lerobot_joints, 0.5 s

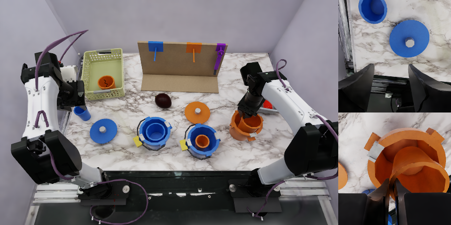R joints 8 89 72 -65 15 49, 279 -282 136, 17 -24 -96, -68 -73 6, 8. L joints 19 88 84 -67 4 11, 288 406 199, 33 6 -94, 14 -99 -1, 56. Camera -109 44 852, 49 -1 -87, -1 -100 0
{"right_j1.pos": 7.6, "right_j2.pos": 88.7, "right_j3.pos": 72.1, "right_j4.pos": -64.9, "right_j5.pos": 15.1, "right_j6.pos": 49.0, "right_grip.pos": 9, "left_j1.pos": 19.4, "left_j2.pos": 88.1, "left_j3.pos": 84.5, "left_j4.pos": -67.2, "left_j5.pos": 4.1, "left_j6.pos": 10.8, "left_grip.pos": 63}

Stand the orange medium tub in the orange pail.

{"right_j1.pos": 7.7, "right_j2.pos": 87.8, "right_j3.pos": 64.4, "right_j4.pos": -54.6, "right_j5.pos": 15.0, "right_j6.pos": 48.7, "right_grip.pos": 0, "left_j1.pos": 19.4, "left_j2.pos": 88.1, "left_j3.pos": 84.5, "left_j4.pos": -67.2, "left_j5.pos": 4.1, "left_j6.pos": 10.8, "left_grip.pos": 63}
